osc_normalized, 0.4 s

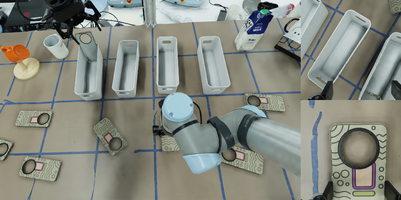R 377 -67 8, 1 0 -100, 2 -100 0, 77. L 687 220 258, -4 -20 -98, -51 85 -15, 88. Camera 224 -14 693, 42 4 -91, -2 -100 -5

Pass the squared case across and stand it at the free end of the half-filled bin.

[0.057, 0.009, 0.368, 0.090, -0.081, 0.213, 0.14, -0.333, -0.286, 0.073, -0.212, 0.195, 0.387, -1.00]
